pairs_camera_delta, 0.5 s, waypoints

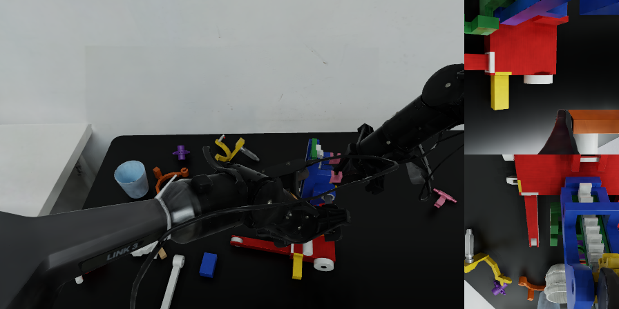R 203 42 536, -44 54 72, -19 73 -66, 11. L 143 130 483, 59 39 71, 81 -27 -52, 58. Camera 635, -4 -68 -73

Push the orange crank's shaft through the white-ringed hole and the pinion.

R: position x=+0 y=+0 z=+0 grip=-11 | L: position x=+3 y=-15 z=+13 rotation rx=+1.2 ry=-0.1 rz=-0.5 grip=-41
